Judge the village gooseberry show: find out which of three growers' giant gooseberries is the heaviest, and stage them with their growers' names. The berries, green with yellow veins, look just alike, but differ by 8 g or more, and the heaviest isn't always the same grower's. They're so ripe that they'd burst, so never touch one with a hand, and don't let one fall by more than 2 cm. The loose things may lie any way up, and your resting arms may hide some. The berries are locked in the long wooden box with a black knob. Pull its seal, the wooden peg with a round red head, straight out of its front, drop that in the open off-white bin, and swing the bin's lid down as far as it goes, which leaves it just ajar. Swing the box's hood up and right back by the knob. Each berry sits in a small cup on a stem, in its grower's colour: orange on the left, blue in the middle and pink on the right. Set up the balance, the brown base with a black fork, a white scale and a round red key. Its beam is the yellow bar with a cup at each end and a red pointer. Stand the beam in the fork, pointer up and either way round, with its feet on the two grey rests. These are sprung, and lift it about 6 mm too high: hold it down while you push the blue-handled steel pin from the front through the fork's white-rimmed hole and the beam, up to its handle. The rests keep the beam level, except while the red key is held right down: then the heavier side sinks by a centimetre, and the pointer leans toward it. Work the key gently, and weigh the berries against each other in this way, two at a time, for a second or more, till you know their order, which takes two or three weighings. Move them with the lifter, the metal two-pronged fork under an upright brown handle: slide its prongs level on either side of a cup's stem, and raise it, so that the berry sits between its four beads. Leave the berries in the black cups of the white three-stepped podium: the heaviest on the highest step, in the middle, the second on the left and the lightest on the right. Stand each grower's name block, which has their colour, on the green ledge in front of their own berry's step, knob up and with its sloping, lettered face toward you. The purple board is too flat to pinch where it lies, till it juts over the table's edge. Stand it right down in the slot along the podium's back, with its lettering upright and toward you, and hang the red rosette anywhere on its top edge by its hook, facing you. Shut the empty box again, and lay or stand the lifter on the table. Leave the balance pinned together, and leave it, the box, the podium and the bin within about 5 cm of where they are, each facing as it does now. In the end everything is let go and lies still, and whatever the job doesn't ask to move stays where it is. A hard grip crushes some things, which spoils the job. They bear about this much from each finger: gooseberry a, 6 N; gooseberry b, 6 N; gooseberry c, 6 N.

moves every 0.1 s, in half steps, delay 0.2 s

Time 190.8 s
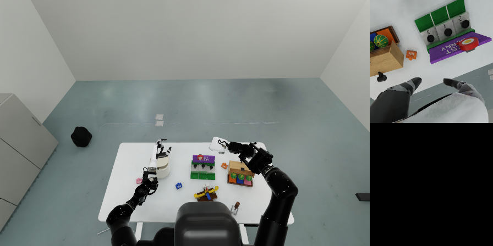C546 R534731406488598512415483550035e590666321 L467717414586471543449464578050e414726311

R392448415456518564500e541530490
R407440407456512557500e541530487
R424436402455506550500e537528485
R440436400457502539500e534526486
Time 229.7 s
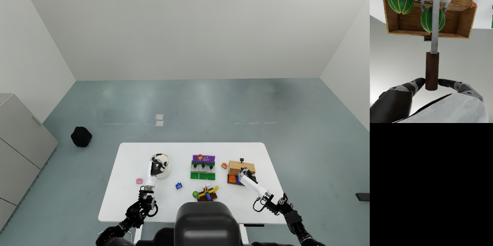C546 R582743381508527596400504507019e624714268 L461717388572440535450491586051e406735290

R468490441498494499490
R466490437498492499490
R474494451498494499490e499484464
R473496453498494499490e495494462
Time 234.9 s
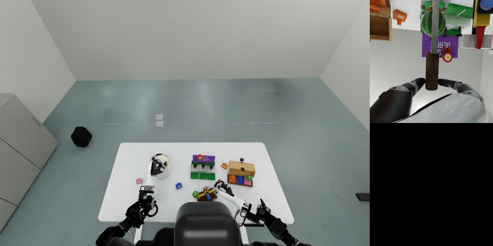C546 R541745364483526595402504481019e619724269 L461717388572440535450491586051e406735290

hold
hold
hold
hold
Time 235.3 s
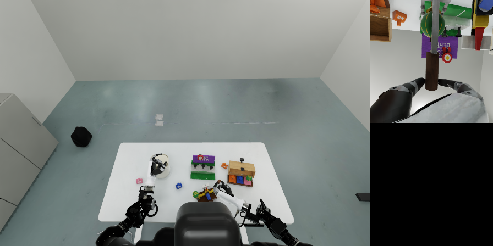C546 R541745364483526595402504481019e620724269 L461717388572440535450491586051e406735290

R502504501
R500508500
R498510499
R498508499
R499506494
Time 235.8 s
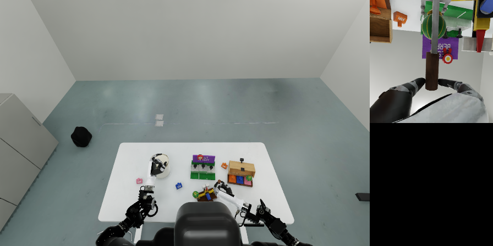C546 R541746364483527595402504482019e620724269 L461717388572440535450491586051e406735290

R498502487
R499500476
R498496468
R499498476e511478490
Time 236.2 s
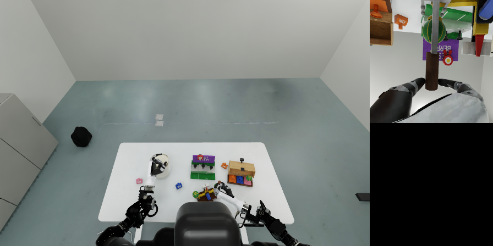C546 R542747362484527595402504482019e620724268 L461717388572440535450491586051e406735290

R498498480
R496496479
R496496479
R497496482
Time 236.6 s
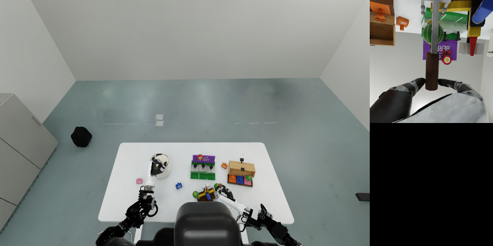C546 R542747358484527595402504482019e621720265 L461717388572440535450491586051e406735290

R497496486
R497496486
R498496485
R497496489
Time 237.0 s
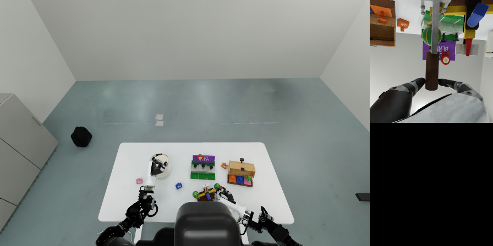C546 R542747355484527595402504482019e622719263 L461717388572440535450491586051e406735290

R497496493
R495494497
R495494497
R497494498
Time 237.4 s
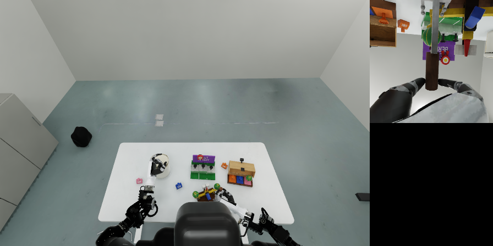C546 R542748354484527595402504482019e622718263 L461717388572440535450491586051e406735290

R497494498
R497496498
hold
hold
hold
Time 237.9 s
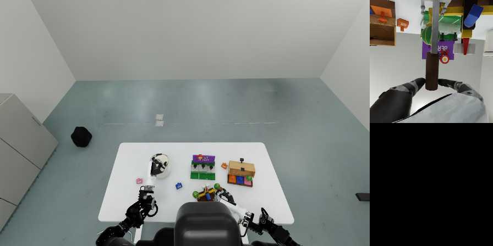C546 R542747354483527595402504482019e622717262 L461717388572440535450491586051e406735290

R502490489
R503480480
R506464464
R509452451
R507464458
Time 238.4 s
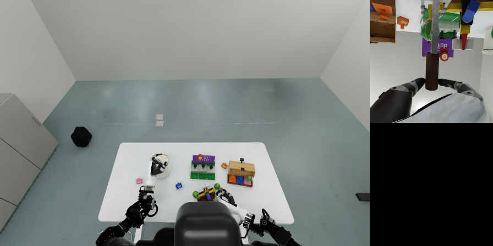C546 R542742350483526595402503482019e624711261 L461717388572440535450491586051e406735290

R505480468
R503492483
R500500493e500494493
Re498506492
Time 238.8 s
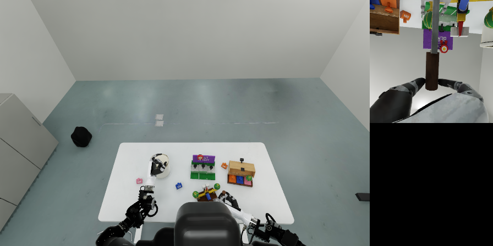C546 R543736343483526595402504481019e626700259 L461717388572440535450491586051e406735290

hold
hold
hold
R504508505499500497490e501502503
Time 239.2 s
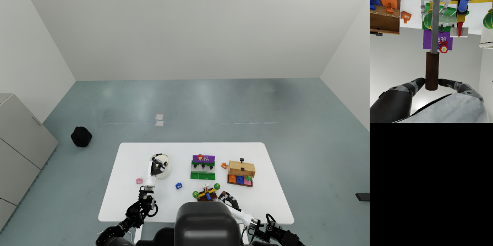C546 R544736343483526595402504482019e626699259 L461717388572440535450491586051e406735290

R514520520498502492490e500510507
R529538541498504487490e499520516
R538548556498506485490e500526526
R542550566497506482490e501528533
R540544569500506481490e499526537
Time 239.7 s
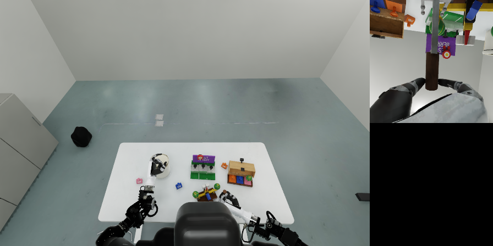C546 R548743350487530595402511483019e626702262 L461717388572440535450491586051e406735290

R538536568499506483490e499522537
R529526556498504487490e499516532
R520514536501502491490e499510521
R511506516e499504509
